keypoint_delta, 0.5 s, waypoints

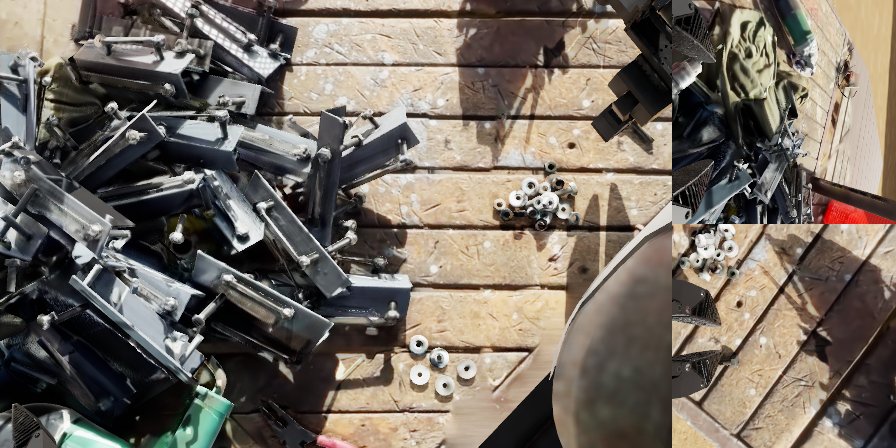R 315 971 315, 2 100 1, 81 -2 58, 23. L -326 819 -9, -29 59 75, 93 -2 37, 92. Camera 1018, 0 98 20, 100 0 0

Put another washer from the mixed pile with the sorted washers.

R404493443488499506507500489
